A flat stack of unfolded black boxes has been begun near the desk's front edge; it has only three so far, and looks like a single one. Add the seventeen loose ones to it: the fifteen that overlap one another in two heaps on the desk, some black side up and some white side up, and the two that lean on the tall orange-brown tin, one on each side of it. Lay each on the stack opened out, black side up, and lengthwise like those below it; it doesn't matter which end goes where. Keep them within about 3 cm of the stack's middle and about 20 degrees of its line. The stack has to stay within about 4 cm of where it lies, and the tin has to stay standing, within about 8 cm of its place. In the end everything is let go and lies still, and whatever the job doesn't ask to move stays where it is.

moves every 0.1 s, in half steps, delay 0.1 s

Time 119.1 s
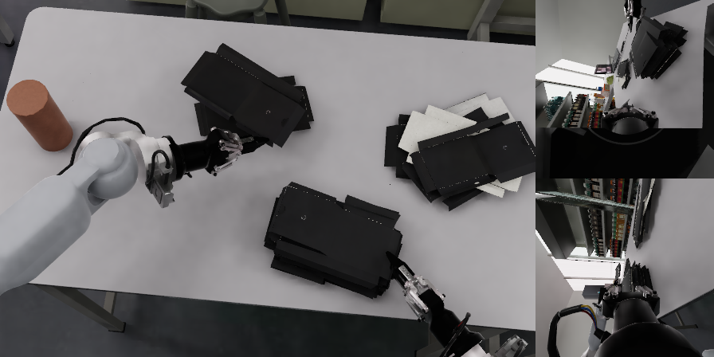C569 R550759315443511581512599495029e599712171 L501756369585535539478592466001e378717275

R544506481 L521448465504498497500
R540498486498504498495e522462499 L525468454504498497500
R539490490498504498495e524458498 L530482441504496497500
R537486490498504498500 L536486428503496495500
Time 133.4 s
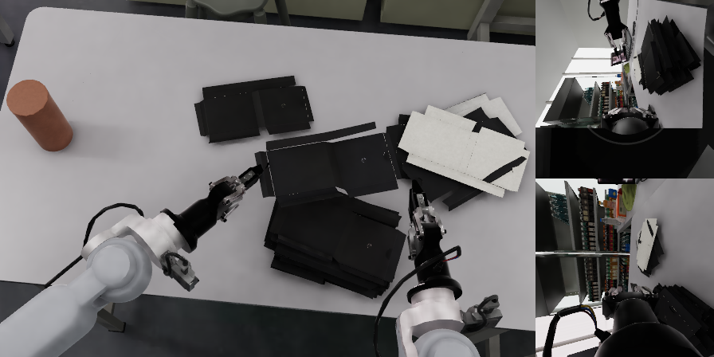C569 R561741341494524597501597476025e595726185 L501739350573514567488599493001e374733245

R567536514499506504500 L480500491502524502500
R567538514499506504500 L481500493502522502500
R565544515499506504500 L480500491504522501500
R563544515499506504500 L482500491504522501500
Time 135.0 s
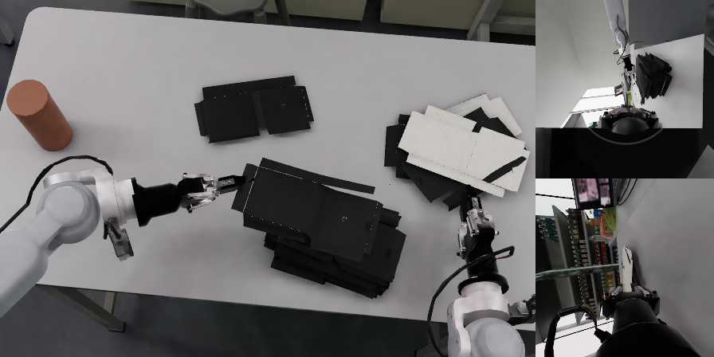C569 R589765347502525597491596475025e590731187 L495737342595511528487599505001e366719256

R501514504 L496510499e491474520
R498508502 L496508501
R498504502 L498506500
L498504500
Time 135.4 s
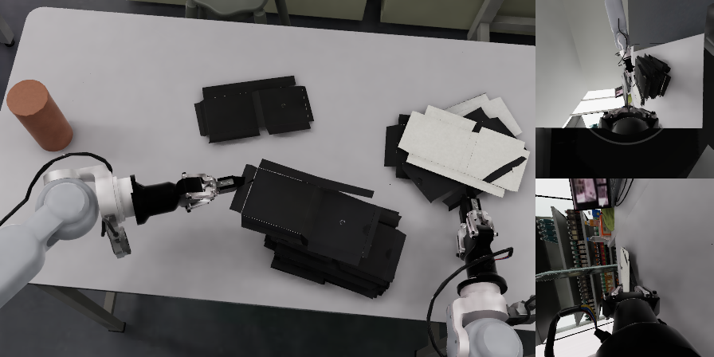C569 R589767347502525597491596475025e589731187 L495738342596511526487599506001e365717258

L496506501
L498504500
hold
hold
hold
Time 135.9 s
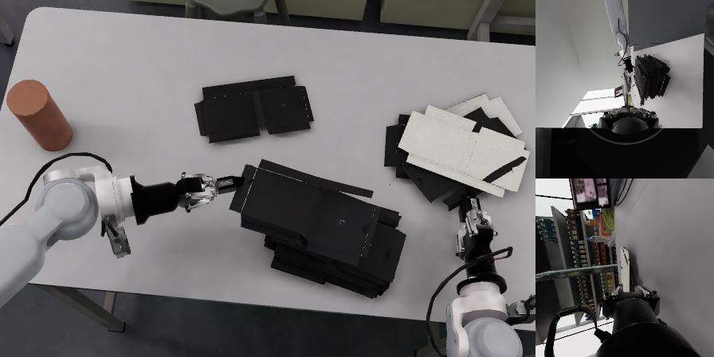C569 R589767348502525597491596475025e589732188 L495739342596511526487599505001e366718258

hold
R499506506 L525512492
R498510514 L553524486500502500500
R500508512 L548520483
R500506512498500500500 L542528486e519510517
R500510512 L545540491500502500500e523512521
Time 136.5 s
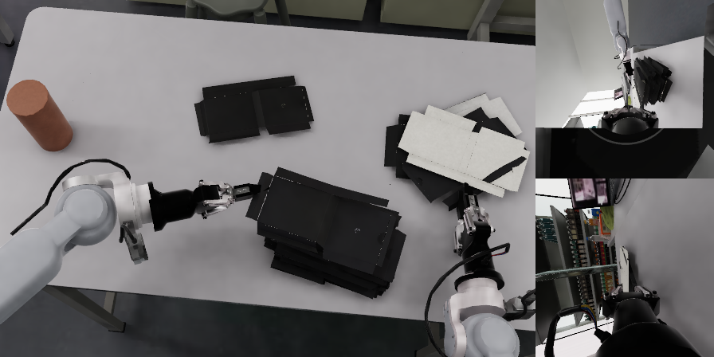C569 R589768350501525597491596475025e589733189 L502742340596511526487599506001e369721260

R500510512 L548540483
R501508522 L527544492
R501504532 L510552499
R501500534 L504542497498500500530
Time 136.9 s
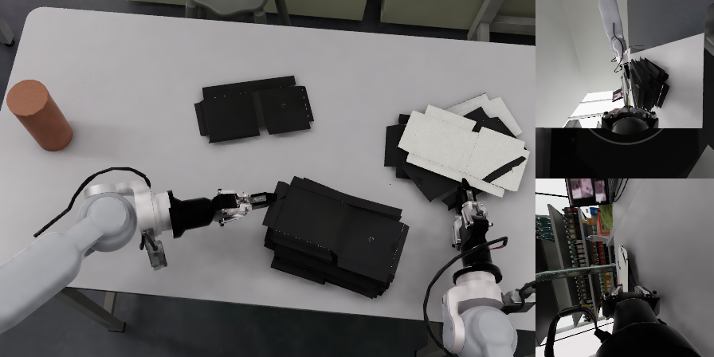C569 R589770353501526597491596475025e588734193 L508750339596511524487599506001e373723262

R500502530 L504518497498500500530
R501502518498500500475 L502500500500500500524e496488511
R501502506498500500475 L500498500500500500508e494484511
R502500500500500500484 L477500506
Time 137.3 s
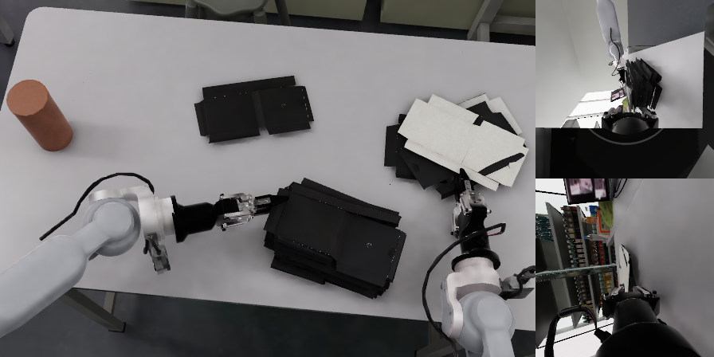C569 R589770358501526597491596474008e587736197 L508754338596512524487599505029e373723262

L457498508
R502476500 L449486514500500500506
R502450500 L456470515502500500506
R496422501504494497500 L464434505512506502505e467450507
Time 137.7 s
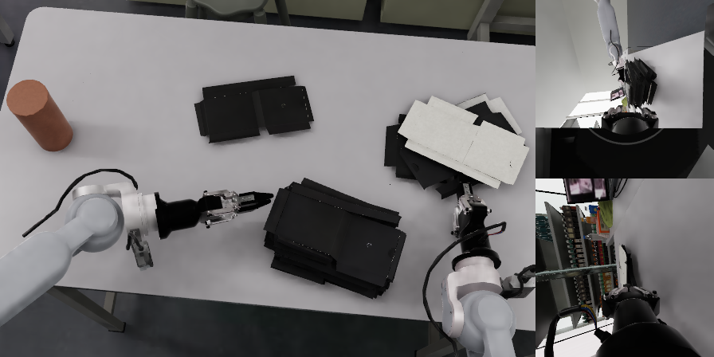C569 R589766358501526596490596474000e589734197 L500752340596512524486599505034e368717262

R490414498508486497500 L469406497523512507500e461436512
R475434494512480496500 L471404494525514506500
R466458489512476496500 L474420492521514505500
R464478487510478499500 L475434496519512503500
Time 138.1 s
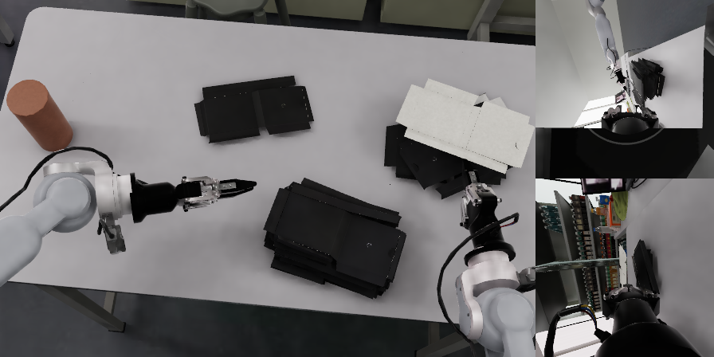C569 R583753358488520597496598480000e593730195 L493737339598513517483597520035e362708263

R457474486510478499500 L482444499516508502500
R443476484512476498500 L488458498514508502500e487460510
R441476485512478498500e501498492 L491466495512508502500e488460514
R437478483510478499500 L494482499509504503500
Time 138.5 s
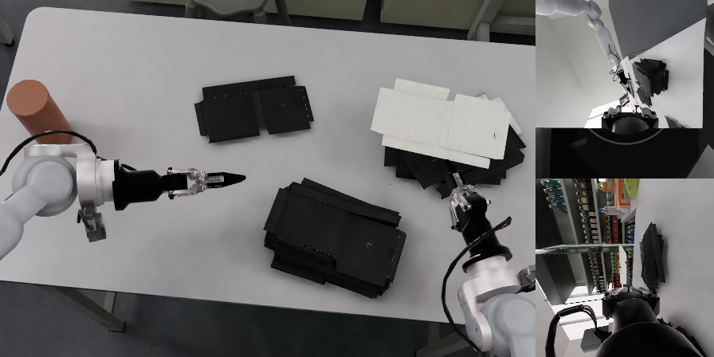C569 R575748355475513596499599487000e595728194 L490728339598513513484594530035e360703264

R435472483512478500500 L500494498
R435472483512478500500 L503500495
R435476483510476500500 Le497482509
R433472484512476500500 Le498478510
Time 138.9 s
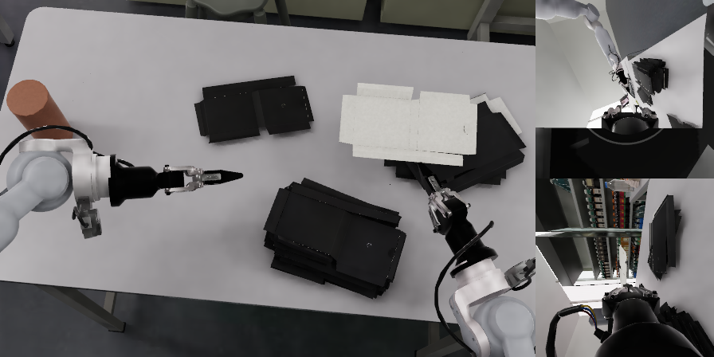C569 R561743352459505591500600495000e595728194 L490727339598513513483593532035e359700265

R439474487512478500500
R437480485512476502500
R435480485513476504500
R441484487511480504500
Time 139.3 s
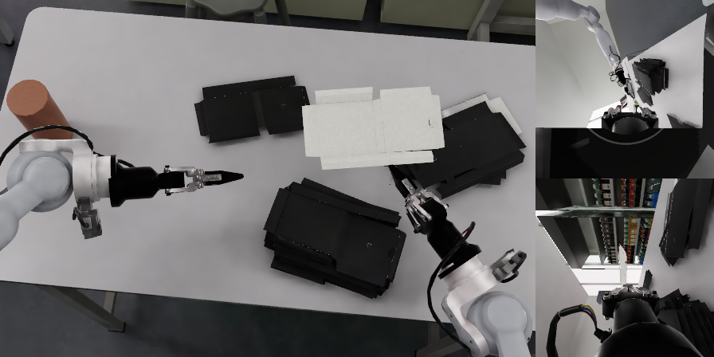C569 R548738349444497583500600504000e596728196 L490727338598513512483593532035e359698266

R465490493506488501500e515488518 Le498476510
R471490496504488501500e521480521 Le498474510
R471488494506486501500
R471490494507486503500
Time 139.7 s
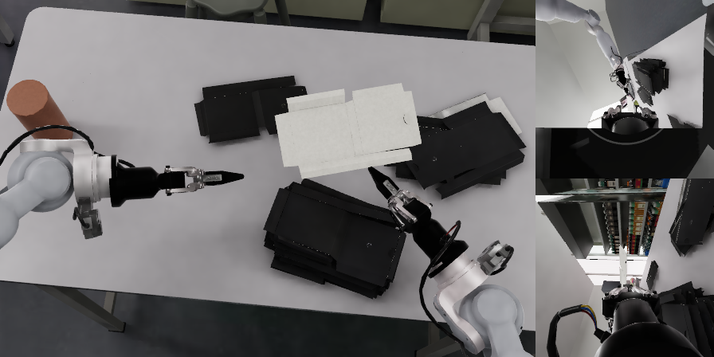C569 R539735347436491576497600509000e597727200 L490727338598513512483593532035e358695267

R477494495505490503500
R481494497504492501500e521478521
R485494496504494501500e528470522
R492496499 Le499480508
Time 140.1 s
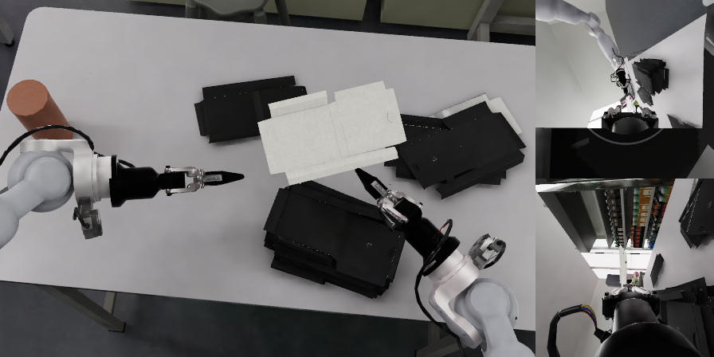C569 R534734346430487570494599513000e599726204 L490727338598513512483593532035e358694267

R490498498504492501500 Le500478510
R487498496507486503500
R488500500507486503500e512486537
R492500501505492503500e519476532
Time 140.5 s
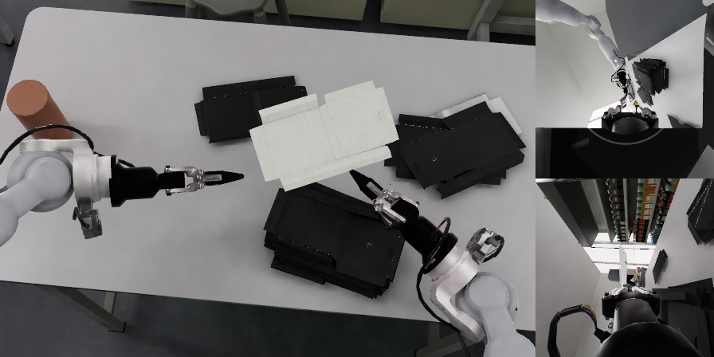C569 R532733345426484565492598515000e600724207 L490727338598513512483593532035e358692268

hold
hold
hold
R504498501
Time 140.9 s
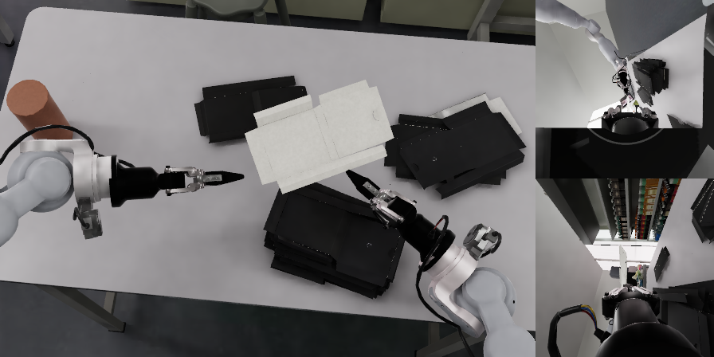C569 R531733345424482563490598516000e602722211 L490727338598513512483593532035e358692268

R504498501
hold
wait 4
L505494521500506502500
L510488541501512506500
